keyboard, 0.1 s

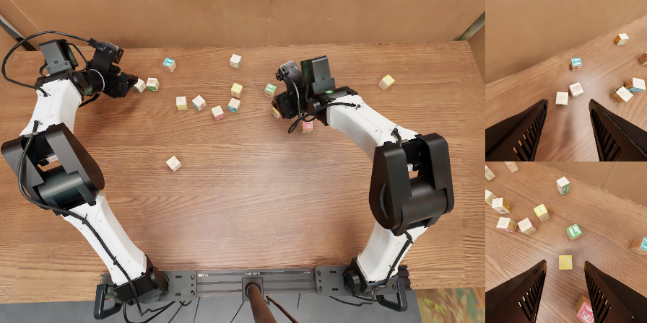R 119 698 432, -34 79 51, 84 2 54, 56. L -340 676 499, 36 65 66, 88 0 -48, 56. Camera 790, 0 95 32, 100 0 0

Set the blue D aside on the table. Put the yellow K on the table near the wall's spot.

R> d1 f7 s1 x1 L> a1 f10 w4 x1
